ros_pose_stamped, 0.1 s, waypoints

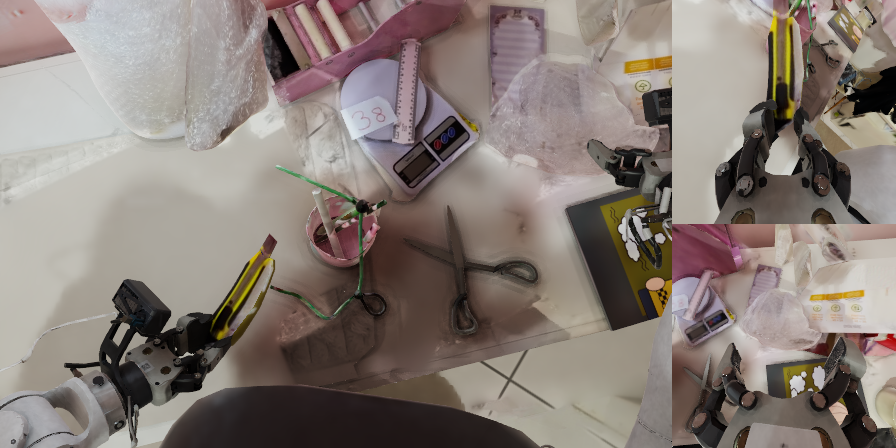R 556 -349 165, 77 22 -60, 27 -96 1, 120. L 241 158 101, 59 -65 -48, -50 -76 41, 22. Camera 188 -3 1013, 23 3 -97, 12 -99 0
right_pose: {position: {x: 0.5560, y: -0.3488, z: 0.1649}, orientation: {x: -0.884, y: -0.126, z: -0.446, w: 0.058}}
right_gripper: {position: 0.1202}
left_pose: {position: {x: 0.2406, y: 0.1584, z: 0.1008}, orientation: {x: 0.849, y: -0.148, z: 0.401, w: 0.312}}
left_gripper: {position: 0.0219}

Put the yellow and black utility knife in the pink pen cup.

left_pose: {position: {x: 0.2757, y: 0.1364, z: 0.1358}, orientation: {x: 0.754, y: -0.132, z: 0.450, w: 0.459}}
left_gripper: {position: 0.0000}
